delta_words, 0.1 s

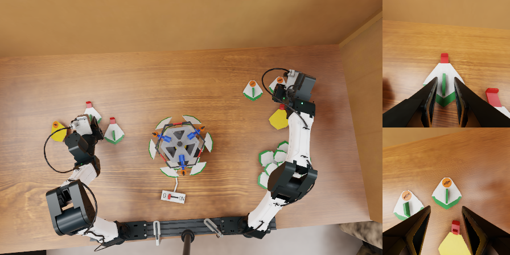R 388 1040 282, 10 87 49, 98 0 -19, 56. L -410 1086 167, -14 51 85, 99 0 17, 29. Camera 1115, 1 99 12, 100 -1 0

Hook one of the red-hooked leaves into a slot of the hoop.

R right 0 tipaway 0 open 1 L left 4 down 5 away 7 ccw 1 close 1
